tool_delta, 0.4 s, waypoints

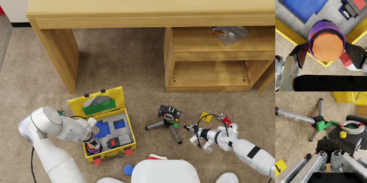R 251 1354 481, -56 67 49, -58 -74 35, 0. L -282 1424 400, 2 100 0, 83 -1 -55, 71. Camera 1581, -1 88 47, 100 1 0

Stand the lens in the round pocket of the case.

R499501499501500500500 L501499510501499500478
